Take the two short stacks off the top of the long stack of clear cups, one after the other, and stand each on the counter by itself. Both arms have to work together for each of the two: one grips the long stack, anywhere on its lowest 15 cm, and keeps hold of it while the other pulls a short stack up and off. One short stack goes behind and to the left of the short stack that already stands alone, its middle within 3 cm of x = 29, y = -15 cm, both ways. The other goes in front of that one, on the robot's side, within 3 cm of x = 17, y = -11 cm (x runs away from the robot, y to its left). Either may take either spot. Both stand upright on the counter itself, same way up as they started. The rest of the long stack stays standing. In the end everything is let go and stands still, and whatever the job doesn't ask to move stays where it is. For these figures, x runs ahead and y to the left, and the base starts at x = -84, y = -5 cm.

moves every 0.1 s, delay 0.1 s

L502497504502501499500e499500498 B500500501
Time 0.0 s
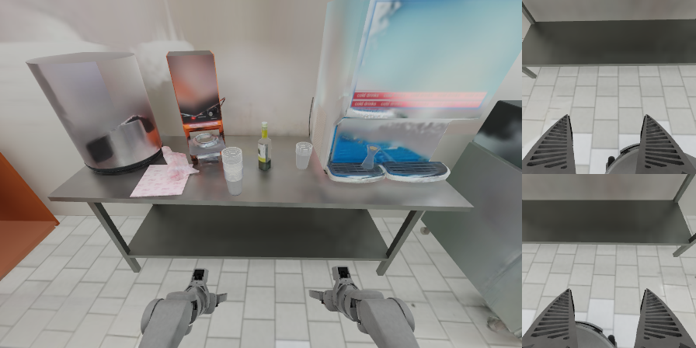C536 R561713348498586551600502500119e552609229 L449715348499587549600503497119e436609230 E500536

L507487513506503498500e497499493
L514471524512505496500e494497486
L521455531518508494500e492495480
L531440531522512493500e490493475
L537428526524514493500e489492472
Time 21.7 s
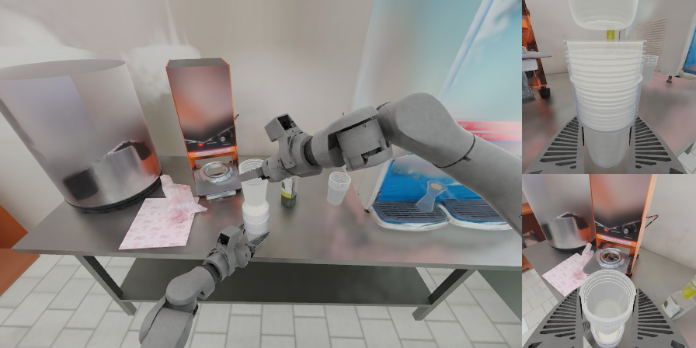C536 R490594372449561560576500565092e602571295 L494657373547531583587500451081e432611221 E500536

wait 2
R505499502
R511498505
R514497507500501499490
R516499507e512488497
R516498507500502499490e514487496
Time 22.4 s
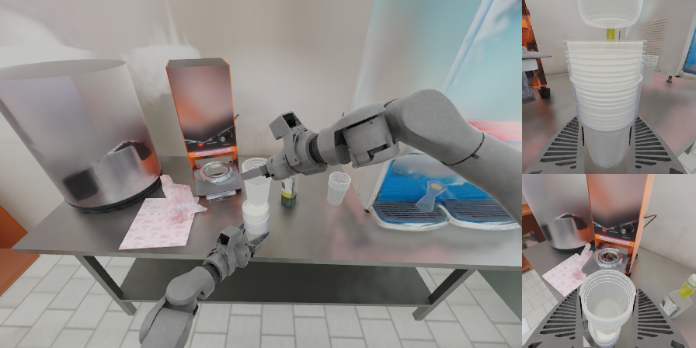C536 R494594373449562560576501565092e604570293 L494657373547531583587500451081e432611221 E500536

R517496509
R515497507
R515497508501502500490
R517499509
R516501508
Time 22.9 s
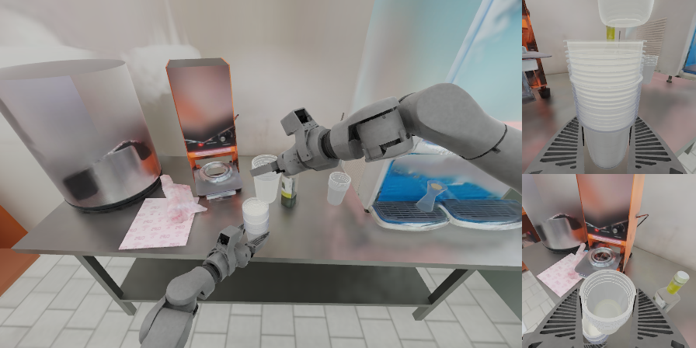C536 R501592376450561561578501563092e609566291 L494657373547531583587500451081e432611221 E500536

R516501509500502499490
R517502509e509492495
R517502508e510492494
R518499511501502499490
R517499512
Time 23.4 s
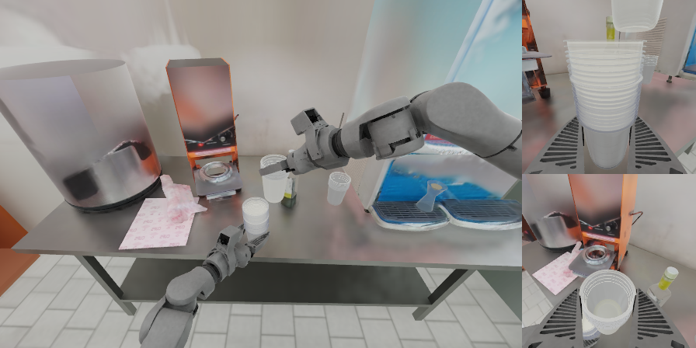C536 R507593379451562561579501562092e613563289 L494657373547531583587500451081e432611221 E500536

R516500511501502500490
R516502510
R516503510500502499490
R516503511501503499490
R516503511
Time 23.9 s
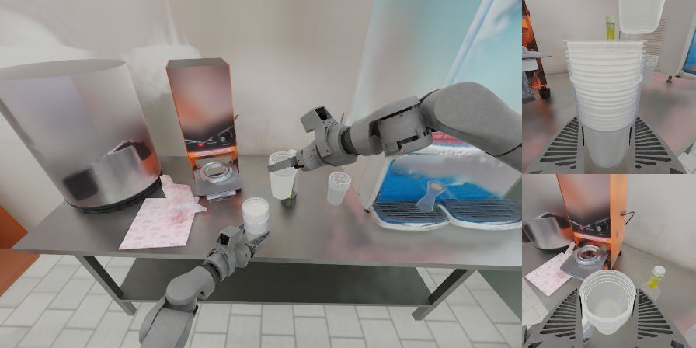C536 R514593384453562563580500560092e616562286 L494657373547531583587500451081e432611221 E500536

R515504510
R516504510500502500490
R516505510
R515504511
R515504512500502500490
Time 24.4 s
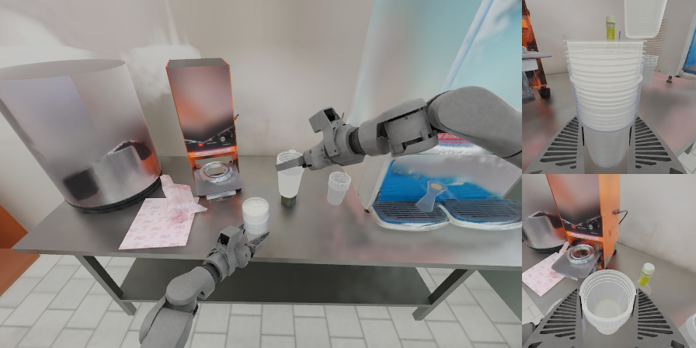C536 R520595387453562564581501559092e617562284 L494657373547531583587500451081e432611221 E500536

R515505512
R514505511501502499490
R514505511501503499490
R513506511
R513507511
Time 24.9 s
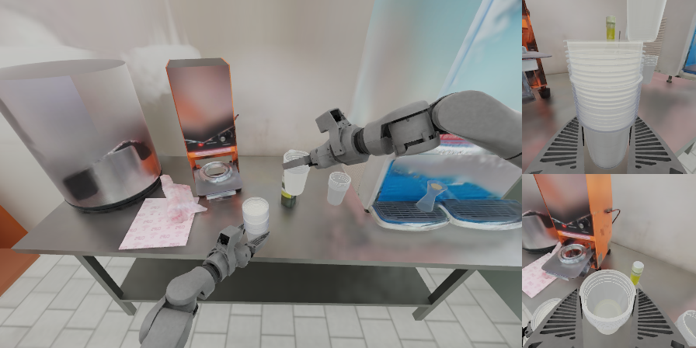C536 R526597392455561565583500556092e618562282 L494657373547531583587500451081e432611221 E500536

R514508511500502500490
R514508511
R513509510
R512509510500502499490
R512509511
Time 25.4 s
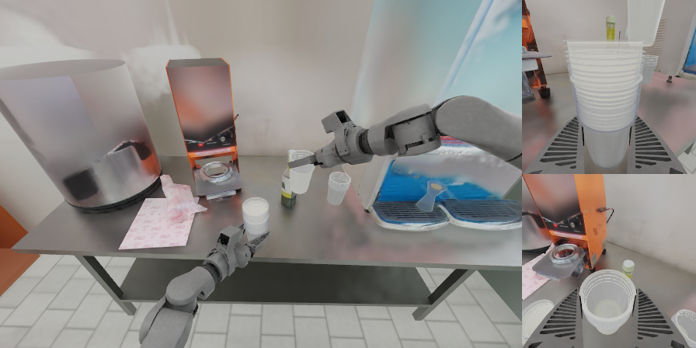C536 R530600397457561566584500555092e619563282 L494657373547531583587500451081e432611221 E500536

R512508511500502499490
R511508511
R510509511500502500490
R510509511
R510509510
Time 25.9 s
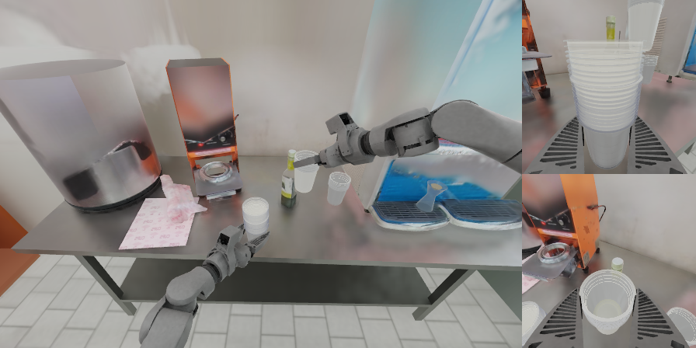C536 R535603402458561567585500552092e618564282 L494657373547531583587500451081e432611221 E500536

R510509511500501500490
R510509511500502500490
R510510511
R509510511500501499490
R509510511
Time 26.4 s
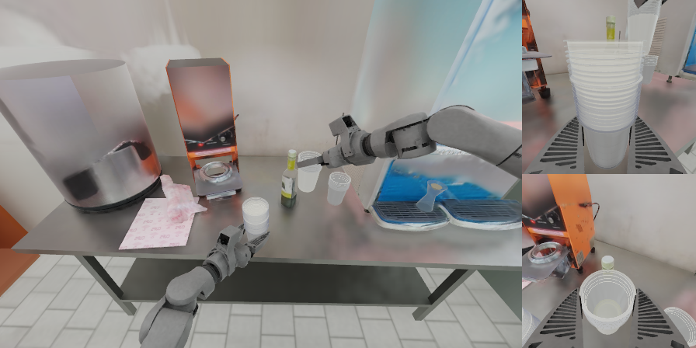C536 R539607407460561568586500551092e617565282 L494657373547531583587500451081e432611221 E500536

R508508511500502500490
R509507512
R509508512
R509509512500502499490
R509507513
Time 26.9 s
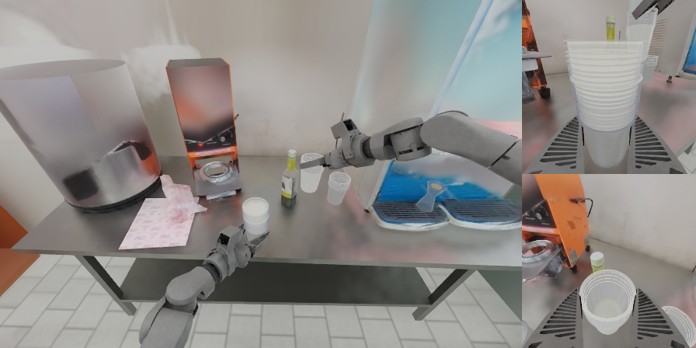C536 R543611411461562568587501549092e616566284 L494657373547531583587500451081e432611221 E500536

R508507513
R508507513
R508507513501502500490
R508506513
R507508512
